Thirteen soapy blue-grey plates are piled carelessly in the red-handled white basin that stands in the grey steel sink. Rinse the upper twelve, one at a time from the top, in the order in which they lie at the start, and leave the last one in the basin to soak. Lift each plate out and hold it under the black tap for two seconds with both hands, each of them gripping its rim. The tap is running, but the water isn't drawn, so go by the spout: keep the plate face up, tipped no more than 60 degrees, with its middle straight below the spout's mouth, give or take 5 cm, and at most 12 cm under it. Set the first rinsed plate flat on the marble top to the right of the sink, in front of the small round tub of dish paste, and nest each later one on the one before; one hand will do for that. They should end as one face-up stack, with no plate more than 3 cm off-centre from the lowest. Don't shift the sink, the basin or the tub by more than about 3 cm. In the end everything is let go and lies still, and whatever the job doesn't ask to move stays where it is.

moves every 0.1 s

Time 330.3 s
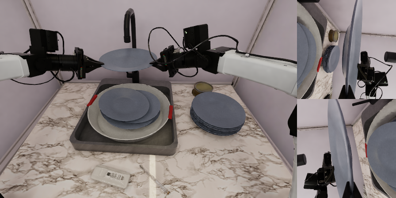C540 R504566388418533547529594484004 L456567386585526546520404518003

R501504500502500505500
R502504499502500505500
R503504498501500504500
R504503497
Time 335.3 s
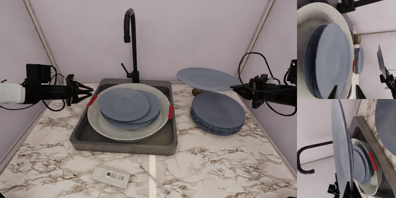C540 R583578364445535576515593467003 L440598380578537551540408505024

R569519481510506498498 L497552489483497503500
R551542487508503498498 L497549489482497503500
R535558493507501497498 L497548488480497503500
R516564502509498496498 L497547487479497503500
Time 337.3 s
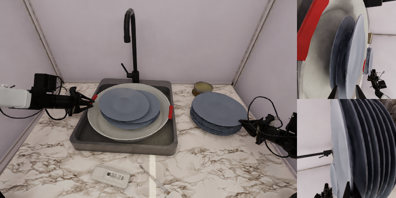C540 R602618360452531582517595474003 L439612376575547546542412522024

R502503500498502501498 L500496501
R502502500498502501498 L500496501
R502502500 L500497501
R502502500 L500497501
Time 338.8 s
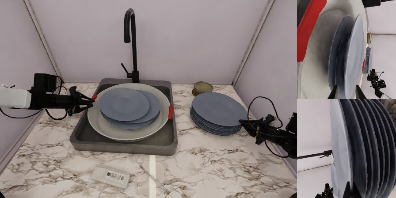C540 R602618360452532582516595473004 L440611377576546546542411521024

R501502500499501500522 L503500500500501500500
R500500500498500499519 L508503500499502500500
R497500498496498498500 L513505499498504500500
R497500499491498495500 L519508499498505501500
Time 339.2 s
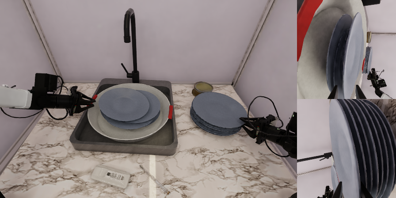C540 R603618360454533582515594470023 L441611376576546545542411519024

R497500499486498492500 L521510500497506501500
R497499500480498487500 L520515500496505501500
R496497499476497484500 L518518500496505501500
R496496498474496482500 L514517500496504501500
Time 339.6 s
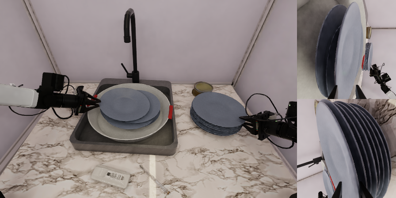C540 R604618361460554574522584451023 L447612376579546541543411517024

R496495496475496482500 L511514501496503501500
R500491487483495487500 L508511501497502501500
R505487479491495491500 L505509501
R508487475497495495500 L504510500
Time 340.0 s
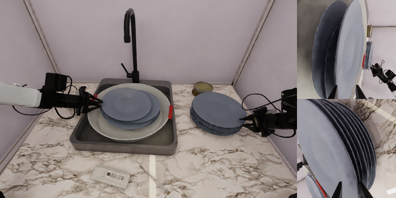C540 R604618358466573560531569434024 L449612376579546540543411517024

R508481480502495497500 L503510500
R505481488505495498500 L503510500497501501500
R500485493505494499500 L503510500497501501500
R497486498505493500500 L503509500
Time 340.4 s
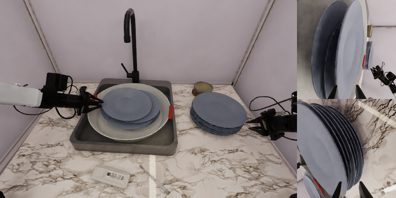C540 R608617353469575559532566432024 L449613377579546539543412517024

R495487500506493500500 L501508499
R495486503507493500500 L500505498
R494485505507494500500 L499502499
R494484505508494500500
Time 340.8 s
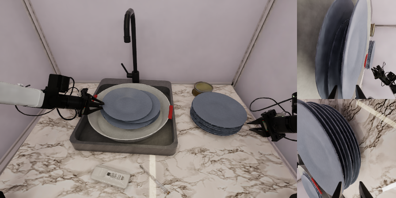C540 R608617352468575558533566432024 L450615376579548537544412519024

R494484505507494501500
R495485505507495501500
R496489505505496501500
R499493504504498500500
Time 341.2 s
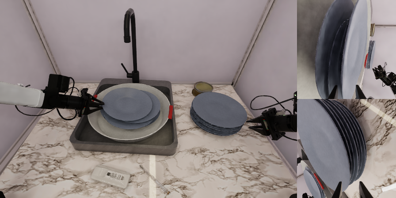C540 R606614352465572559535569437024 L450615376579548537544412519024

R500495503
R501497502
R502498502
R502499502
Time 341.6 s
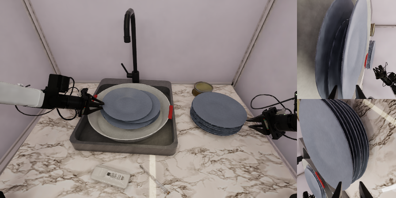C540 R606613353464572560536570438024 L450615376579548537544412519024

R502500502
R502500502
R501500502
hold
hold
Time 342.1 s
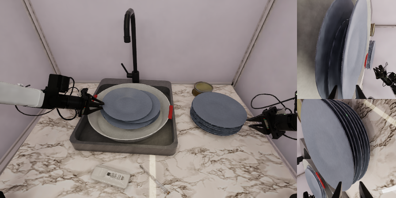C540 R606613353465571561536570439024 L450615376579548537544412519024

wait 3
L501500501
L502502502
L504503503500501500500
L506505504
L507506504
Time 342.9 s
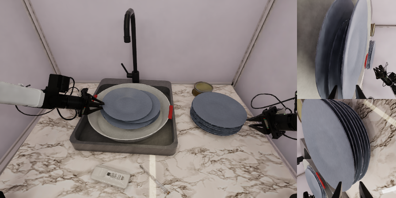C540 R606613353465571561536571439024 L450616376579548537544412519024

L508507505499502500500
L508505504
L506502505
L505501502
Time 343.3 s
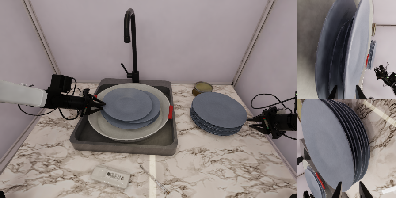C540 R606613353465571561536570439024 L451617377580548536544412519024

L504501501
L504502501
L504502501
L504502501
L503502500
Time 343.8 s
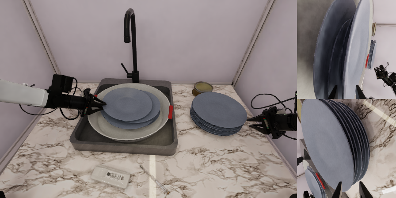C540 R606613353465571561536570439024 L452617378580548536544412519024

hold
hold
hold
hold
R500496500500499500514 L500499500500500500476
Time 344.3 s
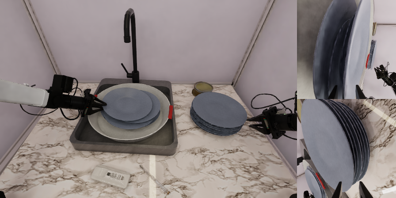C540 R606613353465571561536570439026 L452617377580548536545413519018

R500492500500499501514 L500499500500500500476
R500478500501498501510 L500499500500500500488
R499465499501497502500 L498503499
R497445497503496503500 L498504499
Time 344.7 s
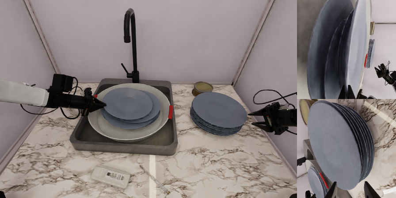C540 R608607355466571562536571439037 L452616378581547535544412517003

R494430495504494504500 L498504499
R477423496506490506500 L498500499
R462424498506487508500 L498497499499498500497
R438445503505485510500 L498484499501497499497
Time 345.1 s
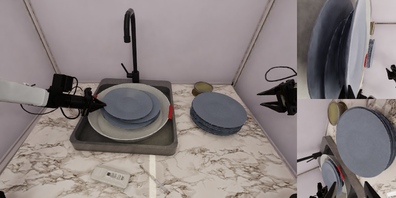C540 R605583359462564567538577449037 L452616378581547535544412517003

R419462507504484512500 L499471499502497497497
R410474512504485513500 L500451502503496495497
R413474519506487512500 L501434505505495492498
R420471528509490511500 L504418512506495489498
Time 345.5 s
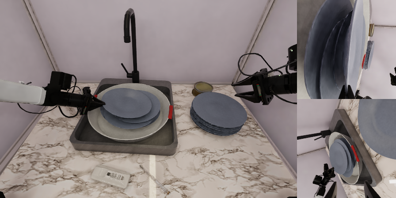C540 R577576361443557559539582458037 L452612377579549537543413524003

R423470534510492510500 L509401519510495485498
R423471537511493510500 L513387523513496482498
R422469536512493510500 L515379521516498480498
R422467536513493511500 L514384514516500482498
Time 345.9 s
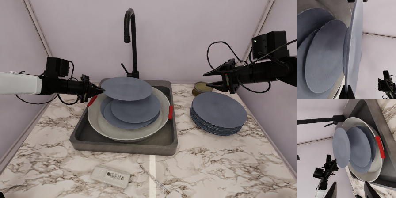C540 R552571369431548554536588468037 L453596384580543543533410529003

R421466536513492511500 L512393508515501484498
R427468534512493510500 L509407501514503487498
R432470533511494509500 L508417497514504490498
R446475528509497506500 L507427494514504492498
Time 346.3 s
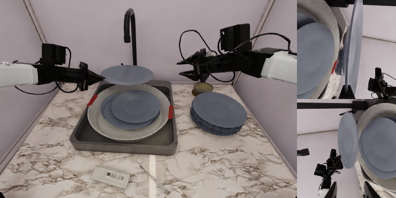C540 R529565379423538551531592478037 L454585388580538546527408530003

R456479526507499505500 L507432493515505492498
R469484520505500503500 L507436493516505492498
R477488516504501502500 L506437493517505492498
R485492511503501501500 L506436494518505493498
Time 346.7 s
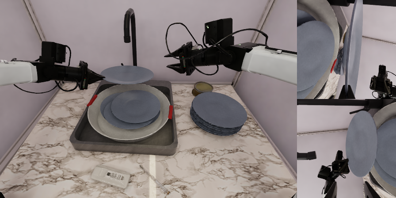C540 R519561385421534551529594482037 L454584387580539545526409533003

R489494507 L506436494519505493498
R492496504 L506435495519505493498
R494497502 L506435495520505492498
R495498501 L506438495519505493498
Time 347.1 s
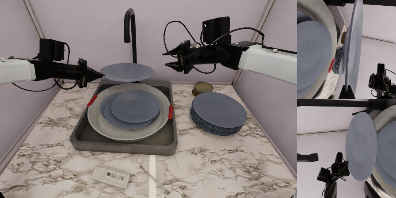C540 R518561386421533552528594482037 L454579387581537546525408530003

R495499500 L506448495517505493498
R495499500 L505465498513504495498
R496499500 L504485502508503497498
R498499500 L502502506
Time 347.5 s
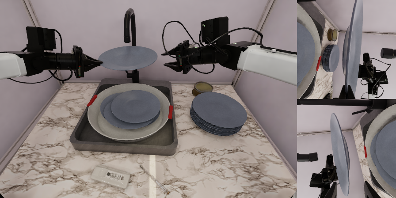C540 R516561386421534552529594482037 L456565384585525545521403515003

L499510507
R500498501 L499512507498498501498
R500498501 L499512507498498501498
L498513507497498501498
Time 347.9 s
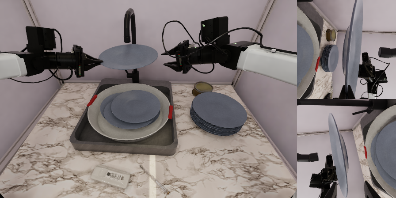C540 R516560386421533552529594483037 L456565385586524545520403513003

L498513506497498502498
L498510504498498501498
L498505502
L498501500
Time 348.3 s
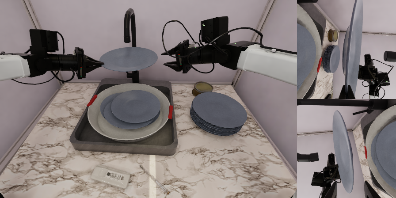C540 R516560386421533552528594483037 L456567386585526546521403515003

L498501500
L498501499
hold
hold
L499501498
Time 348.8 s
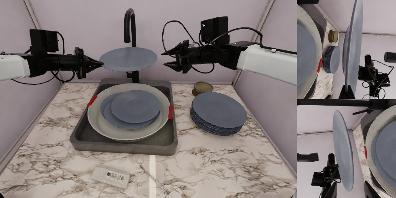C540 R516560386421533552529594483037 L456568386585526546521403516003

hold
L499499499
L499497499
L500496499
L500496499
R498501500 L500496499
R496503501 L500496499
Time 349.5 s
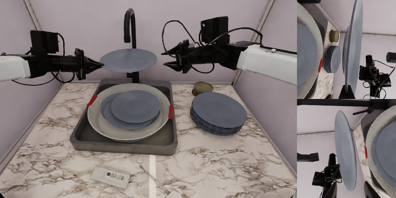C540 R516560386421533552528594483037 L456569386585526546521404516003

R490506502499499500500 L500496499
R485508503499498500500 L500496499
R479510504499497500500 L500497499
R476511504499496500500 L500497499
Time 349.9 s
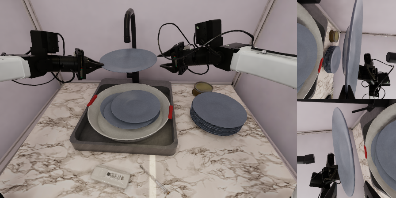C540 R512563388420534550529594483037 L456569386585526546521404516003

R477510504499497500500 L500497499
R479509503499497500500 L500497499
R484506501 L500498500
R488503501
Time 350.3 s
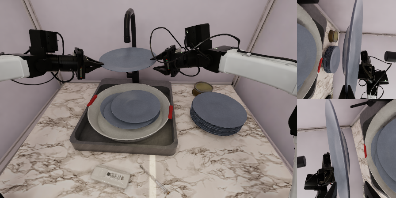C540 R506567389419535547530594483037 L456568386585526546521403516003

R494500500
R497498500
R499498500
R499498500
R499498500
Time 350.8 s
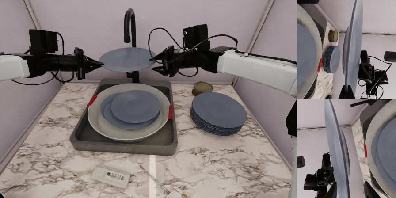C540 R505567389419535547530594483037 L456568386585526546521403515003

R499498500
hold
hold
hold
hold
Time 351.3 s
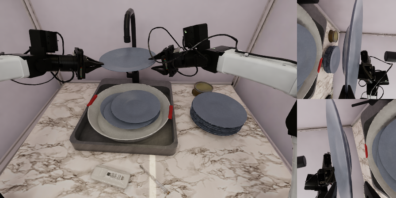C540 R504566389419534548530594483037 L456568386585526546521403515003

R500501500501499501462
R500501500501499502462
R500501499502499504478
R501503499502499505500
